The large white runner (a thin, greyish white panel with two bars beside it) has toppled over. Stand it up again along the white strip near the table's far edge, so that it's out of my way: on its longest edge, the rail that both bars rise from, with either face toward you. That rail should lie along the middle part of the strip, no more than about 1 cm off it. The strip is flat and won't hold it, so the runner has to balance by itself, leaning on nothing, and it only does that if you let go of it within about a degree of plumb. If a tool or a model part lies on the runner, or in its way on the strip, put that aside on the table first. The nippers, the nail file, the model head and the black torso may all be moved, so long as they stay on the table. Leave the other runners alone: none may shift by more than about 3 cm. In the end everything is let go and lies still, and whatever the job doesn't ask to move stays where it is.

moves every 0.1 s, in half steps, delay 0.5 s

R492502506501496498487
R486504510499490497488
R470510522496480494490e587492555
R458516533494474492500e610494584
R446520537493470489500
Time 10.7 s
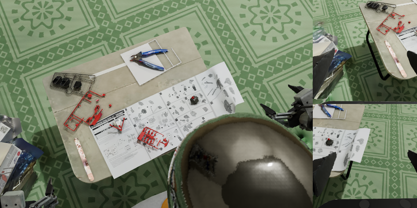C570 R574748341454558567582499557093e607715201 L420751286497560580600497506092e462694144

R443520540491472489500
R454514532495478490500
R454512532495480490500e594452612
R447520533493478489500e626402650
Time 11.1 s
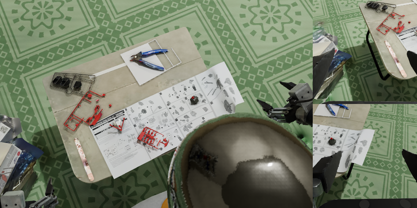C570 R568750345448561560575498567080e617716211 L420751286497560580600497506092e462694144

R453528529492474485500e597408657
R450528530492478487500
R449524536494480486500
R446524537494480486500e515428656
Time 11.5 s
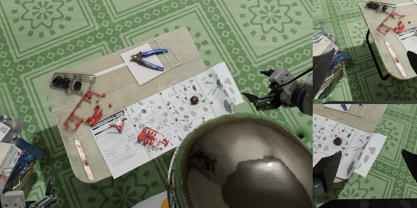C570 R557752353443566548563497578080e634713234 L420751286497560580600497506092e462694144

R469516524497488491500e507442603
R473516525497490491500
R452524526493486489500
R444522539495484488500
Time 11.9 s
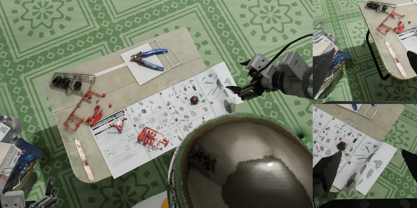C570 R546757359443574535549497587080e649697263 L420751286497560580600497506092e462694144

R467516529499490491500
R465518531497490491500e467468582
R450522532495488490500
R441522540497486489500
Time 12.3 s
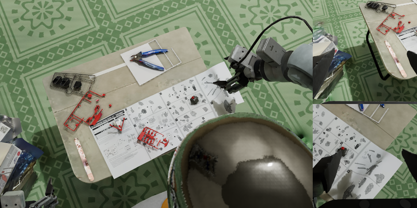C570 R536761364444579526540497592080e648689286 L420751286497560580600497506092e462694144

R464514528499492491500
R465516524497492491500e452472564
R453524529495490488500
R438522535497486489500
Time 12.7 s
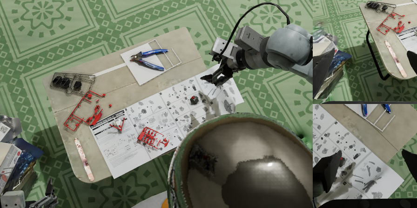C570 R527765369447583519532498595080e641683304 L420751286497560580600497506092e462694144

R465516524498492493500
R467516525498494493500
R453522527497490489500e423480555
R438520530497488489500e407478560
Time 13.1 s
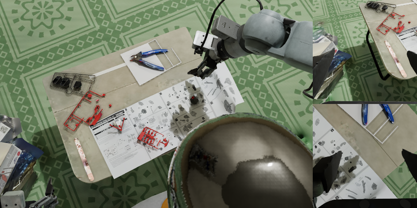C570 R517768374452587514524499597080e630679319 L420751286497560580600497506092e462694144

R462514528498492493500
R474514523498496493500
R472516522498496493500
R465512516500494494500e438472529
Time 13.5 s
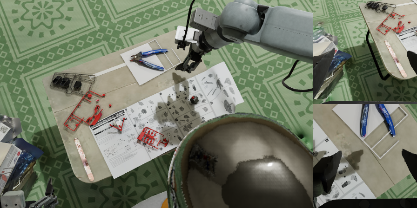C570 R507772379456590508517499599080e617676330 L420751286497560580600497506092e462694144

R476510517499496496500e448464525
R486506519502496494500
R489506513
R489506507499498497500
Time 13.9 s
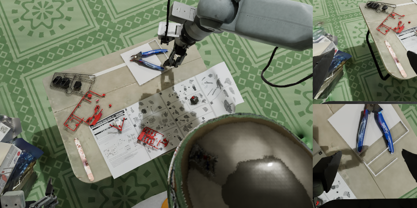C570 R499775383461592504512501599080e604673338 L420751286497560580600497506092e462694144

R490506505499496497500e467472512
R491504508e465464512
R494502511
R495504509501498496500
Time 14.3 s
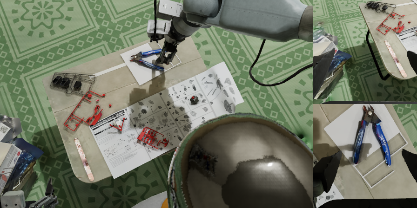C570 R495777386463593503509500600080e595669342 L420751286497560580600497506092e462694144

R492504506
R494502504e479482506
Re486482504
R503500503
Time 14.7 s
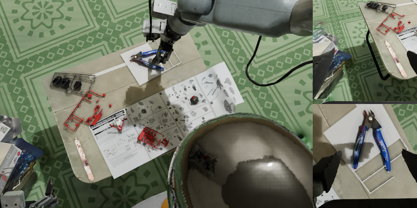C570 R493778386464593502508501600080e590665344 L420751286497560580600497506092e462694144

hold
hold
hold
R496514501500496500500
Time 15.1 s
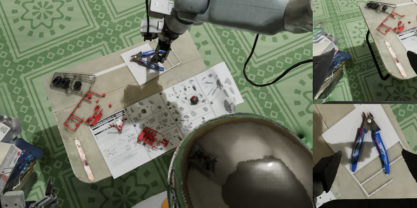C570 R492778387465594502507501600080e587664344 L420751286497560580600497506092e462694144

R494530500500492500500
R494542500499494497500
R494540500e467508504
R492532499500498500500e472502503
R497524503
R501514504
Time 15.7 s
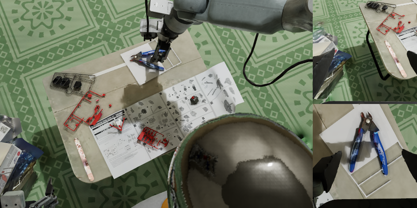C570 R490780387464593501504500600080e584664345 L420751286497560580600497506092e462694144

R497514501
R496514499
R496514499e482496503
R496514499e480494502
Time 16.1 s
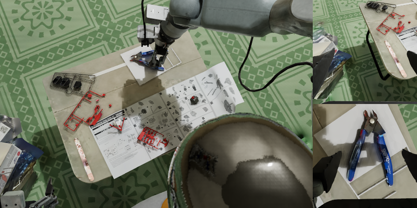C570 R489787387465594500502501600080e579666345 L420751286497560580600497506092e462694144

R499512504
R499508504
R498510499
R499508497
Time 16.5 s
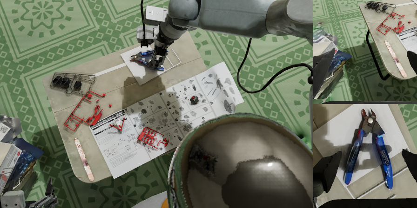C570 R488789387464593499502501600080e578667346 L420751286497560580600497506092e462694144

R501504498
hold
hold
R500502500500498500460
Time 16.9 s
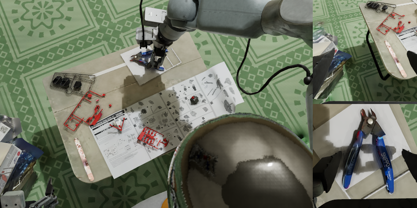C570 R488791387465594500502501600080e576666346 L420751286497560580600497506092e462694144

R500502500500498500460
R500502500500500500460
R501502498500500500460
R501502498500500500460
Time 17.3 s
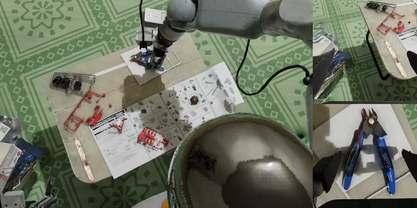C570 R488791387465594500502501600080e575667346 L420751286497560580600497506092e462694144

R501502498500500500461
R501502498500500500461
R501502498498500499461
R501490498
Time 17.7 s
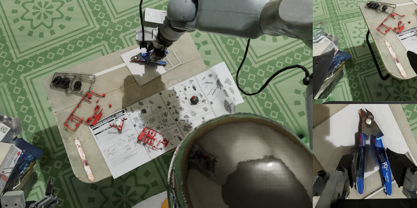C570 R488791387465594500502501600040e575667346 L420751286497560580600497506092e462694144

R500478500
R499468502
R501466504
R499478502
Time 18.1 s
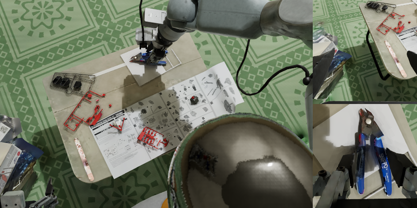C570 R488791387465594500502501600040e575666346 L420751286497560580600497506092e462694144

R498490499
hold
R501496503
R501496503
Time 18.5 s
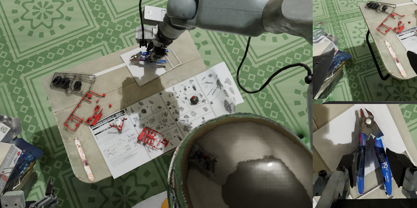C570 R488787387465594499501501600040e576664346 L420751286497560580600497506092e462694144

R501496503
R499496502
R499496504
R499496504
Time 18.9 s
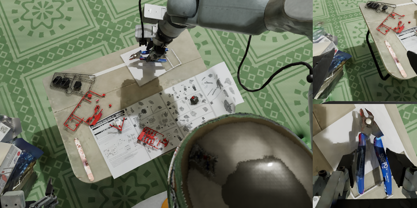C570 R488785387465594499502501600040e577663346 L420751286497560580600497506092e462694144

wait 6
R494498486500502500490
R490498472500504500490
R479498447500506500490
R475500435500510500490
R471500428499508502490
R473504426497508501490e491486501
R474504424498510499490e483482501
R475502429501506498490
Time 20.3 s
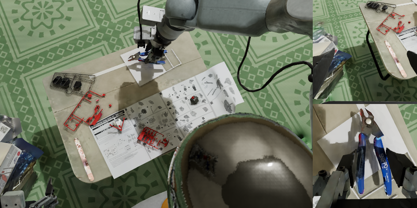C570 R486785383466594502506500600040e578663346 L420751286497560580600497506092e462694144

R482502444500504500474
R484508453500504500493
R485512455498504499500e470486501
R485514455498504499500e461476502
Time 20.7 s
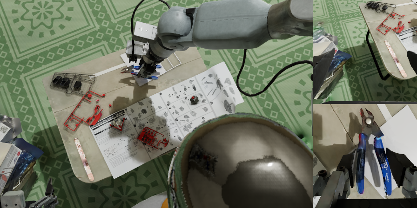C570 R480785370465594505515501599026e578662346 L420751286497560580600497506092e462694144

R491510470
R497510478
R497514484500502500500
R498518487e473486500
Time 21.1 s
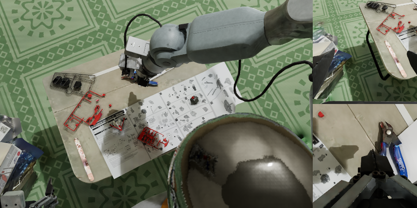C570 R476785360465593505519502598000e576662346 L420751286497560580600497506092e462694144

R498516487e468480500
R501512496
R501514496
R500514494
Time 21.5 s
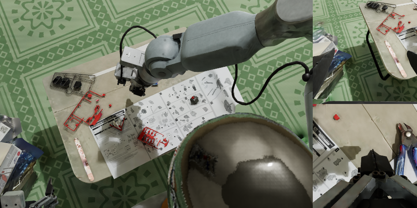C570 R475787357466594507521500598000e571659346 L420751286497560580600497506092e462694144

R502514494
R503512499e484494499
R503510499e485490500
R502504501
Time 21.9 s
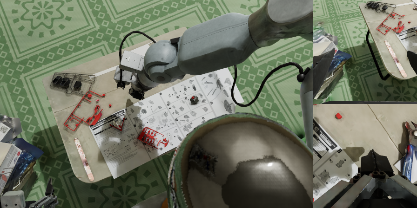C570 R474789355465594507521501598000e568658346 L420751286497560580600497506092e462694144

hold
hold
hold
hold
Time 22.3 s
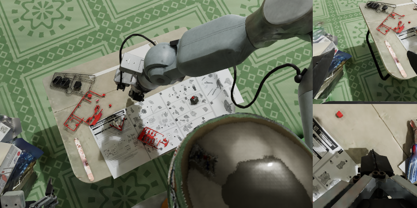C570 R474791354465594507521501598000e566658346 L420751286497560580600497506092e462694144

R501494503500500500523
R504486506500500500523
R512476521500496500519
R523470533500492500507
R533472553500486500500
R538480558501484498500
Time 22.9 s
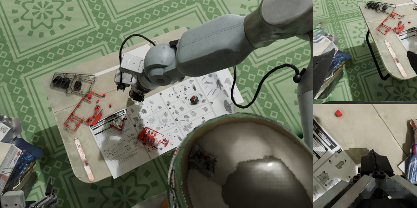C570 R474791355466594507521501598003e566657346 L420751286497560580600497506092e462694144

R534486557503488499500
R526492544502488501500
R524498537502490501500
R523500535503492499500
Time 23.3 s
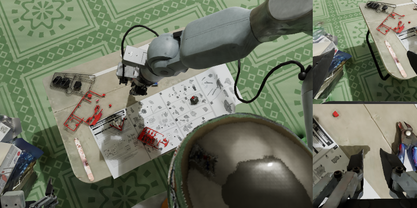C570 R477785359465593503513502599022e568653346 L420751286497560580600497506092e462694144

R519500527501492498500e496492499
R514498523500494500500
R511500518
R508500513502496501500
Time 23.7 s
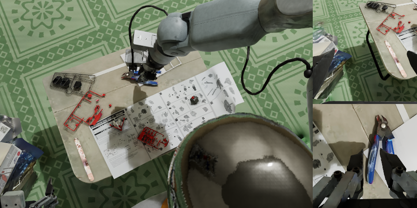C570 R482784368465594500504501600022e570649345 L420751286497560580600497506092e462694144

R509500511
R510500514500496500500
R510500514
R510500516501498498500
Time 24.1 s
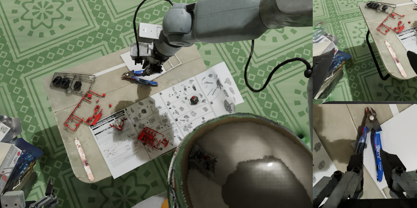C570 R485783372465594499500501600022e570649345 L420751286497560580600497506092e462694144

R506500508
R503500505
hold
hold
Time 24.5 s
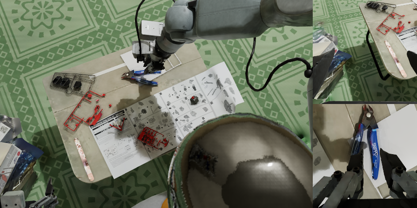C570 R486783374465594498497501600022e570649345 L420751286497560580600497506092e462694144

R498508499500494500500
R494516500500490500500
R493526502500492500500
R494528500500494500500
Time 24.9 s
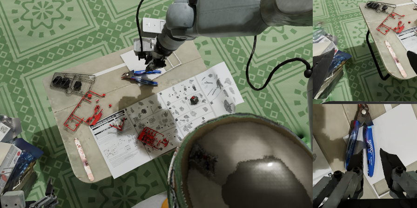C570 R487783375465594497496501600022e570649345 L420751286497560580600497506092e462694144

R496524501e501528503
R494518500e506528502
R496510499499500502500
R498510499
R498512499
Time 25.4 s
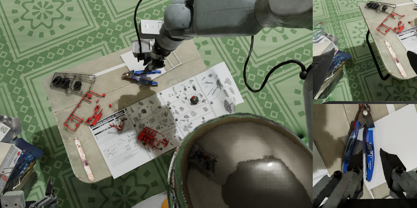C570 R485787375465594495490501599022e568651346 L420751286497560580600497506092e462694144

R498512499
R494510500
R496508501
R496508499e508518501
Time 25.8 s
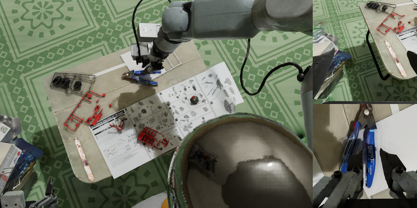C570 R485789375465594495488501599022e567655346 L420751286497560580600497506092e462694144

R498506499e508516501
R501506496
R503506497
R503504497
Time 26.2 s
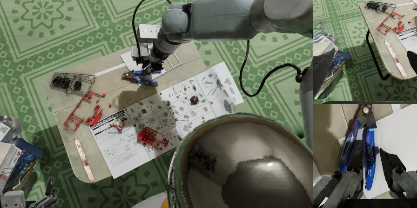C570 R484791375465594495489501599022e567657346 L420751286497560580600497506092e462694144

R503504497
R505506497
R505506497
R505504497
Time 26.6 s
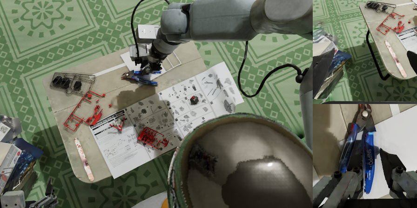C570 R483791375465593496488500599022e568658346 L420751286497560580600497506092e462694144

R505504497
R503504497
R503504497
R505506497
R505506497
R503504497498500499477
R503504497498500499477
R504504501501500498486
R502504501501500498487
R503504499500502500487
R504504499500502500487
R504496499
R504490499
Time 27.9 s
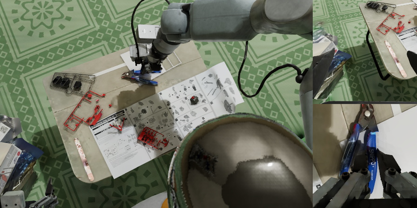C570 R483791375465593495488501599013e568658346 L420751286497560580600497506092e462694144

R503484499
R502482501
R502488501
R500496500
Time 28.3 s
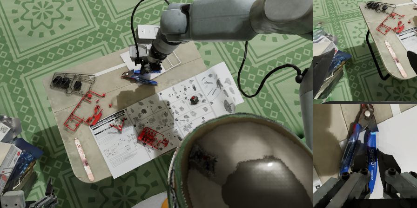C570 R483791374465594495488501599013e568658346 L420751286497560580600497506092e462694144

hold
hold
R497500489
R494500479500506500490
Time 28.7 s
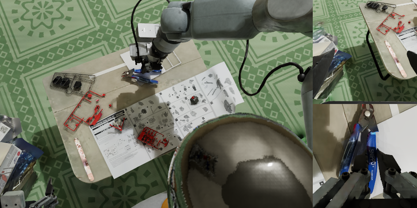C570 R484789375465594495488500599013e568656346 L420751286497560580600497506092e462694144

R485498455500512500490
R478498443498514499490
R482498450497508501490
R488500460499506502490
R493504464500508500490
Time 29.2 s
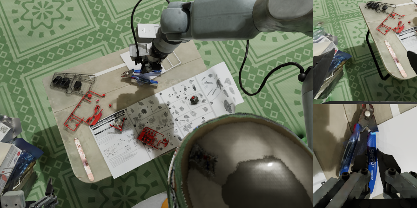C570 R483789373465594496490500599013e569656346 L420751286497560580600497506092e462694144

R489506461498508499490
R490504467497506501490
R493502477497504501490
R495504482e487492500
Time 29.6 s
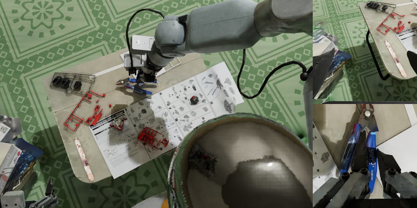C570 R480788365465594500499500600013e570656346 L420751286497560580600497506092e462694144

R497506489500504500490e484490499
R497506491
R497506491
R497506489500502500490
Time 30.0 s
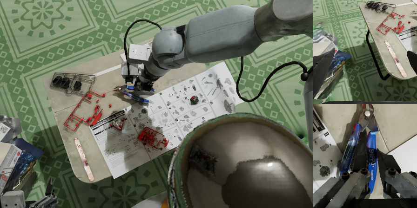C570 R478789358465594500503501600013e570657346 L420751286497560580600497506092e462694144

R497508491
R498508493
R499506497
Re490494499
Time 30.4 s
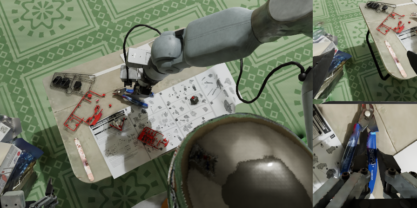C570 R477790357465594501505501600013e569656346 L420751286497560580600497506092e462694144

Re490494499
hold
hold
hold
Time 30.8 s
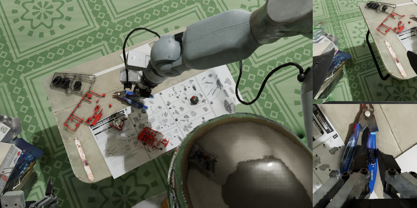C570 R477791356465594501506501600013e568657346 L420751286497560580600497506092e462694144

R502502501500500500514
R500500500500500500513
R500500500500500500511
hold
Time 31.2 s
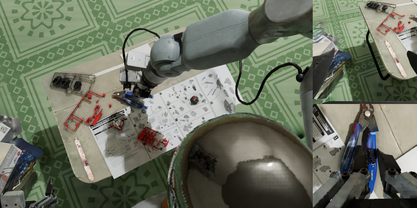C570 R477791355465594501506501600013e567656346 L420751286497560580600497506092e462694144

hold
hold
hold
R500492500
R502484501
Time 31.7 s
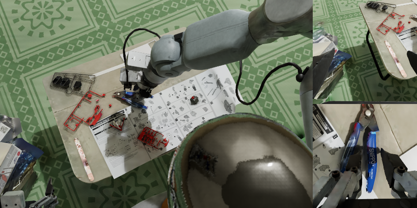C570 R477792356465594501506501600025e567656346 L420751286497560580600497506092e462694144

R507470504500504500500
R511462510501508498500
R520464521499518497500
R528468530499524497500
R537480541497530497500e518474497
R538488546497536497500e511476497
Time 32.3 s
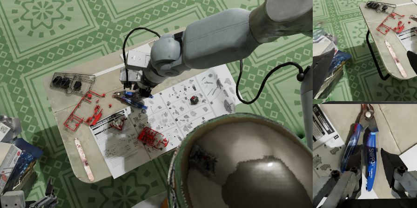C570 R478789356465594501507501600025e569654346 L420751286497560580600497506092e462694144

R544492554500536494500
R543492549498536493500
R542490551497538495500
R540488553499538497500
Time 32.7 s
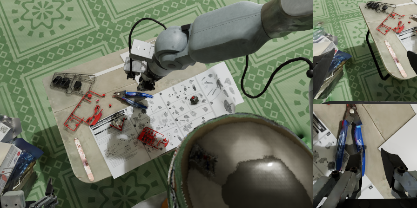C570 R483783361467594505524503597025e573650345 L420751286497560580600497506092e462694144

R542490553499536496500e501480498
R540490551497536495500e490478497
R538490552500534494500
R534494545499528496500
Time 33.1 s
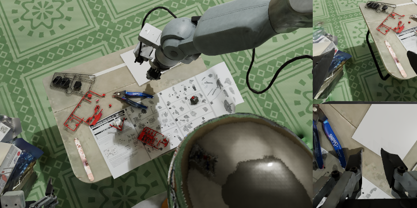C570 R492782371474596511549503587025e575647345 L420751286497560580600497506092e462694144

R527494534499522497500
R522496528499520497500e492488498
R517496520499516497500e488486498
R514496521501512498500
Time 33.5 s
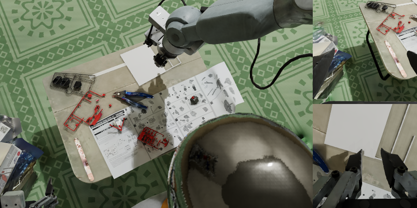C570 R499780380480597515568503573025e576646345 L420751286497560580600497506092e462694144

R513496517501510498500
R510498514501508498500
R507498511
R508498509500506500500
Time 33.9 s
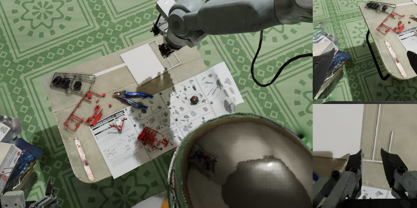C570 R504779386485597517580502560025e576645345 L420751286497560580600497506092e462694144

R510500507500508500500
R511498510500508500500e496494499
R508498509e494494500
R502498507
